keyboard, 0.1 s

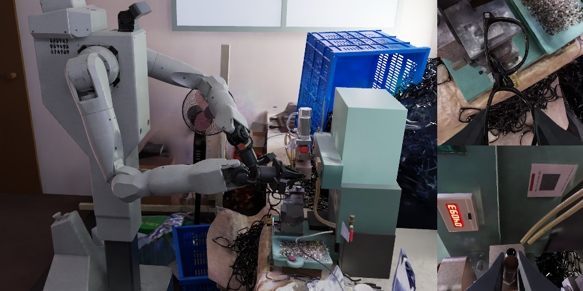R 269 620 1402, 98 12 17, -12 99 0, 13. L 158 721 1533, 42 85 -32, -60 0 -80, 46. Camera 927, 0 34 94, 100 0 0

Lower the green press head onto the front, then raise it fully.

R> x13 L> x16
